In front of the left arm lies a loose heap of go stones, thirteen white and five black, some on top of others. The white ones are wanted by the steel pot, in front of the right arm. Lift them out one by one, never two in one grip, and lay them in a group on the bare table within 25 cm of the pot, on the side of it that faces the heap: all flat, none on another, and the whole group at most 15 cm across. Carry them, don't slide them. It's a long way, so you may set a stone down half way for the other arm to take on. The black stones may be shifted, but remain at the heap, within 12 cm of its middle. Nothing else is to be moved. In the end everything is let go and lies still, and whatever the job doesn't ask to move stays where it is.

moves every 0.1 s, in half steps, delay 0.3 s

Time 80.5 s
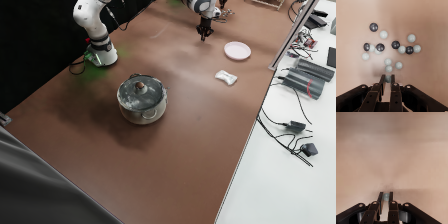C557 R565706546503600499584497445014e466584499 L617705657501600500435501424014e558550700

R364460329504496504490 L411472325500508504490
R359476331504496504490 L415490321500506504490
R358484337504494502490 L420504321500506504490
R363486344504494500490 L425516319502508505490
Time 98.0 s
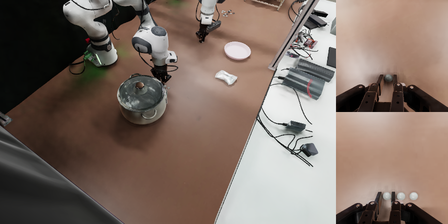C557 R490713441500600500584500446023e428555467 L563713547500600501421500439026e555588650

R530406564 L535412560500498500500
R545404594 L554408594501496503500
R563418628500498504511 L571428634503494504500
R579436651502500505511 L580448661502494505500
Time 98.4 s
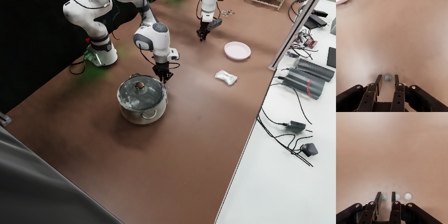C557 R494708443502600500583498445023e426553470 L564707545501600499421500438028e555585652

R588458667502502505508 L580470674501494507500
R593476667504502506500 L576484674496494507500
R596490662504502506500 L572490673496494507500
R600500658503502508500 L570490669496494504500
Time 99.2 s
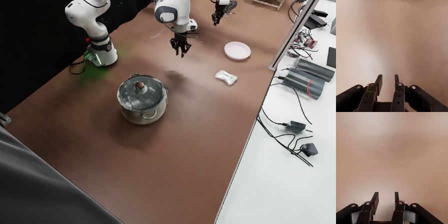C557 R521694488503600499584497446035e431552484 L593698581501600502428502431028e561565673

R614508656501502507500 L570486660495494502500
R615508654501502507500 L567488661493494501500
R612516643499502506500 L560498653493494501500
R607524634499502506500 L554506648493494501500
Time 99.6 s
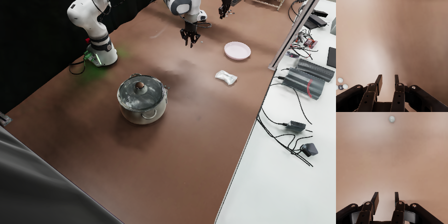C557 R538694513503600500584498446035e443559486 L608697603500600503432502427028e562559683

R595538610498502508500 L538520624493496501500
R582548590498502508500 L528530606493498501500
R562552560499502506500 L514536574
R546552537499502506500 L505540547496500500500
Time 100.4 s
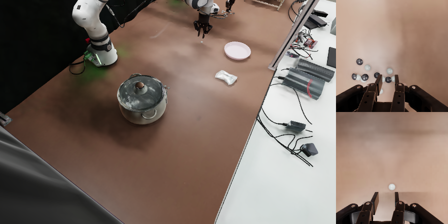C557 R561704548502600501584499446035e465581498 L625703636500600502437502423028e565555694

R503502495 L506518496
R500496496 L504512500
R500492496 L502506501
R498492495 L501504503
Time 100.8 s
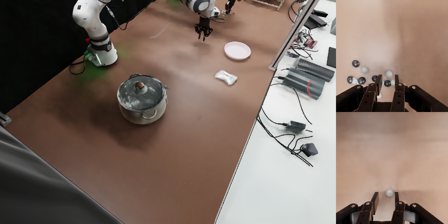C557 R563709548501600501584499446035e468586499 L626707636499600501437501422028e568557692

R499492493 L501504503
R497494492 L501504503
R496494494 L498504504
R497496496 L497504505
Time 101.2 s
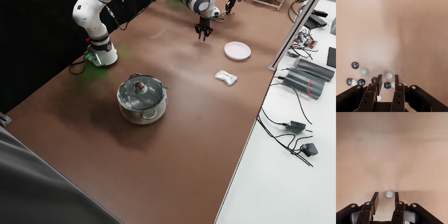C557 R563709548501600501584499446035e468586499 L626708635499600501437501422028e569558691

R496498498 L495502506
L495502506
L496500504
L498498504
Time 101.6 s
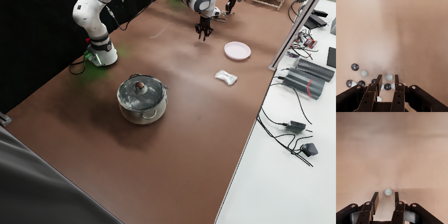C557 R563708547500600500584500445035e468586499 L627709635500600500436500423028e569558691

L499496502
L502496501
L502496501
R500508500 L502504501
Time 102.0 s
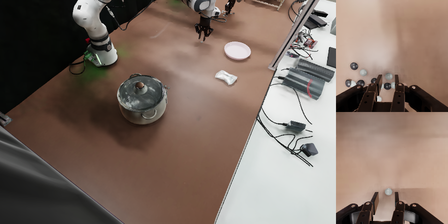C557 R563708547500600499584500445035e468586499 L626709636500600500436500423028e569558691

R502516501 L501510503
R503520499 L501514503
R504522500 L499518502
R506522501 L500524500
R510522503 L501526498
R510522503 L502530496
R512516504 L502524496
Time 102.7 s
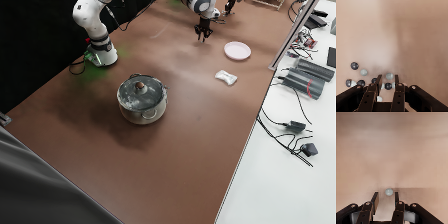C557 R562710547499600499584501445035e469587499 L626710636500600500436500423028e569558691

R512512504 L503518495
R513506504 L503512495
R513504504 L504508493
R512502504 L504508493
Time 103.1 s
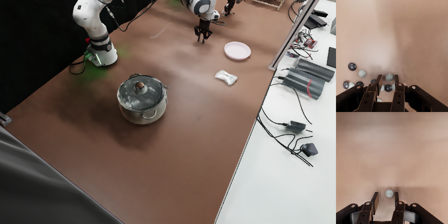C557 R562713547498600499583501445035e469589500 L626712637500600500435500424028e570559691

R512504504 L504508493
R510504503 L504508493
R508504502 L504506493
R506502501 L503504495
R503502499 L502502496
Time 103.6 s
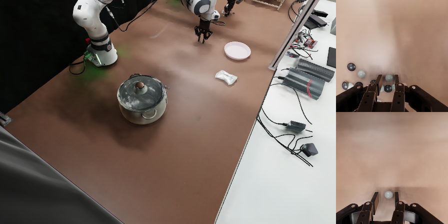C557 R563713547498600499583501445035e469589500 L626713637500600500435500424028e571560690

hold
hold
hold
hold
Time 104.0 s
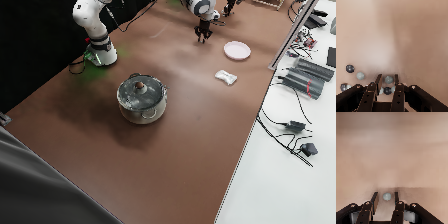C557 R563714547500600500584500445035e470590500 L626714636500600500436500423028e572560690

hold
hold
R500498500500500500466 L499498502500500500472
R500498500500500500466 L499498502500500500472
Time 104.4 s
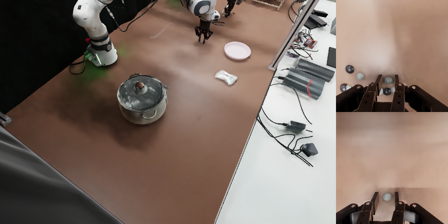C557 R563714547500600500584500445035e470590500 L626714636500600500436500423028e572561690

R498498499500500500469 L499498502500500500475
R498498499500500500478 L497498501500500500486
R496484500500500500486 L497482501499500502486
R496468500500500500486 L497466501499500502486
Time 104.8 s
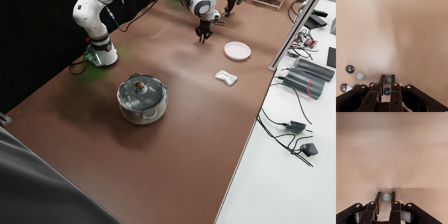C557 R564713547500600500584500445018e470590500 L626714636500600500436500423015e572560690

R487442487500500500486 L491440491499502502490
R477420475 L480418481499504502490
R443408440 L455408451501512503490
R410406408 L434406427500518504490
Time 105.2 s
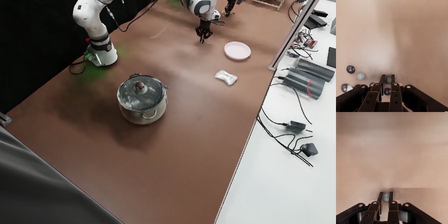C557 R565712547501600500584499445015e469588499 L627712636501600500436500423015e570559690

R374420372501500507490 L411424397500524504490
R353436348504498506490 L395442378500526504490
R337456338 L389466368502528505490
R331472337 L390482367502528505490
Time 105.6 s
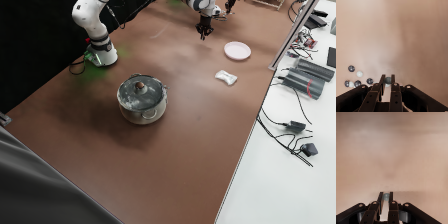C557 R562702540502600499583497445015e464580496 L623702628502600500431501428015e565556692

R328482342 L399494367502528505490
R330484348 L406504366503530504490
R335482352 L412510364504530504490
R339480352 L411512361504530504490
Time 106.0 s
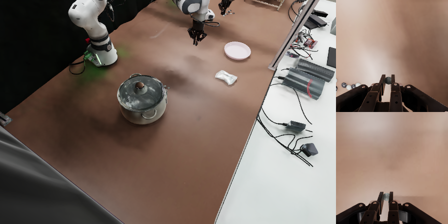C557 R542697512500600500584500445015e449564485 L604695605502600499420500441015e559555687

R344480352 L411512357504530504490
R348480352 L412510355503530504490
R346482356 L412510355503530504490
R347484359 L411510352503530504490
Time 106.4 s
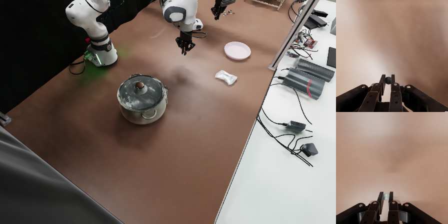C557 R524698491499600501584501445015e436555481 L591695588502600499412501453015e558559679

R354504367 L416520359504528504490
R362524373 L421532364504526504490
R380538395 L436548383504522504490
R398548418 L447560400504520506490
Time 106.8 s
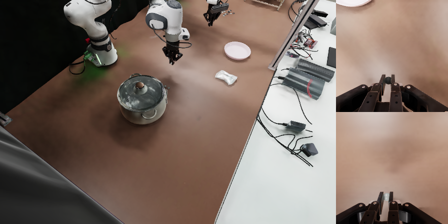C557 R504697467499600502584502445015e423549482 L576695567502600498405501468015e557567669

R431548445 L466564425502514505490
R458550463 L480562445502512505490
R486546479 L493552465503508504490
R501544489 L502542479503506504490
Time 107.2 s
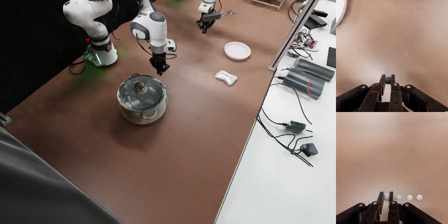C557 R486702450500600500583501444015e419548479 L565700551502600499402502478015e556577658

R510536494 L505528485503504504490
R513528496 L506520487
R514518498 L505510489
R513510502 L504504493
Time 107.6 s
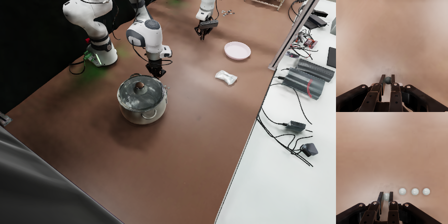C557 R483709446500600500584500446015e421550474 L562708547501600500402501480015e556585653

R510504503 L503502495
R508502502 L503500495
R505500503 L503500495
L503502495
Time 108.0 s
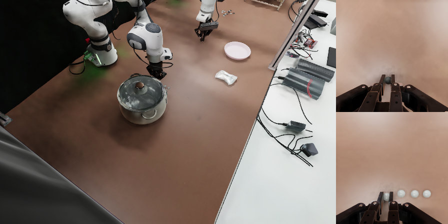C557 R483711445500600501584500446015e424552471 L563710546501600500402500480015e557587652

L502502496
hold
hold
hold
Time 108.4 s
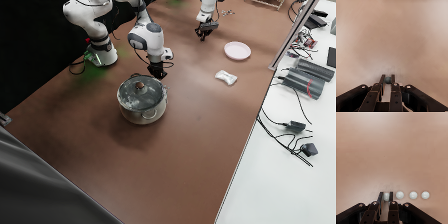C557 R484711446500600501584500446015e424552471 L563710546501600500402501481015e557587651

L496500500
L495498502
L496498503
L496498503
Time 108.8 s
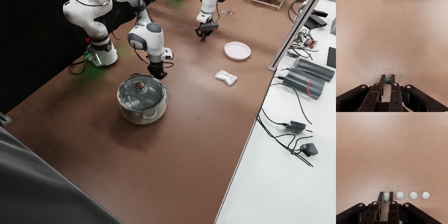C557 R484711446500600501584500446015e424552470 L564710545500600500402501482015e557588651

R500506500 L496508503
R500512500 L496516503
R500514500 L497518501
R500514500 L497518501
R503508499500500500514 L499510497497500501517
R503504499498500499509 L500504496497500501517
R503484499498500499509 L501484494496500500517
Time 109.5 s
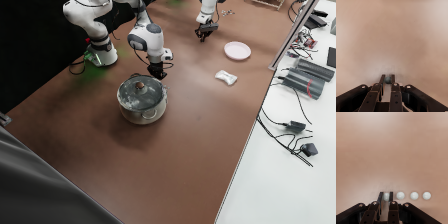C557 R484713446500600501584500446015e425552470 L563712546500600501402500482015e557589651

R502468501 L501468494496500500508
R511442514 L508444506497502501500
R516418526 L513422520497504501500
R535406560 L531410558500512500500
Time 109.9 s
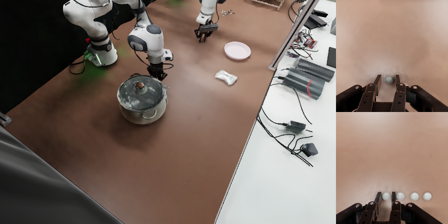C557 R484713445500600500584500446023e425553470 L563712546500600501402500482032e557589651

R550402588 L547408593500516500500
R573418622500498504511 L564430635502522501500
R590436646500500504511 L575450663502526501500
R601460660502502505508 L578472675500530500500
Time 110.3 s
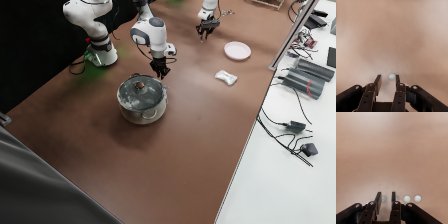C557 R490705450502600500583498445023e422550476 L566704546500600500401500486032e558584654

R605478660502502505500 L576484679497532501500
R608492655502502505500 L570490678497532501500
R612502652504502506500 L568490677496532500500
R616508652504502509500 L566488672496532500500
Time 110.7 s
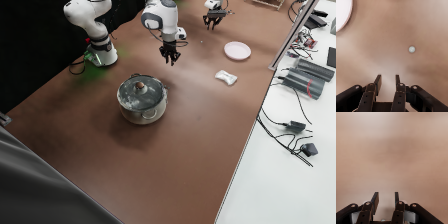C557 R506696471503600499584497446034e422548484 L579697564500600502400500499032e562572666

R621510652504502509500 L564488671495532497500
R623510651503502508500 L565486669495532497500
R625510652503502508500 L564486666495532497500
R626510650501502507500 L562486667496532498500
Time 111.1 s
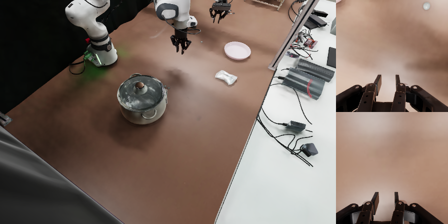C557 R522694495503600499584497446034e431552485 L593697587498600502401498516032e565563678

R627510649501502507500 L561488669497532496500
R622520640499502506500 L554498661497530496500
R618528631499502506500 L546508653496528496500
R603540607499502506500 L535520632496524496500
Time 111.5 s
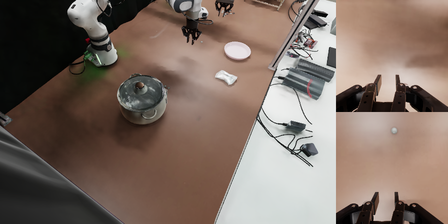C557 R540694520503600500584498446034e446561487 L606697609498600501405497532032e564556690

R589550590499502506500 L526530614497520496500
R566554560499502506500 L515536581498514495500
R548552538497502505500 L510540556498510495500
R529544517497502505500 L506540528498508495500
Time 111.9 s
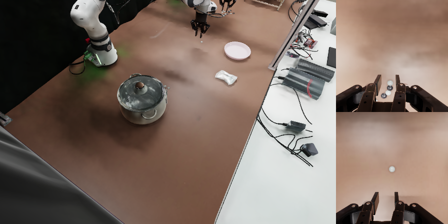C557 R557698543503600501584498446034e460575494 L616700632498600501411497546032e564553698

R518536504497500505500 L506540510497506496500
R508522497497500505500 L505536503497504496500
R504512496 L507530499
R501502494 L505520498
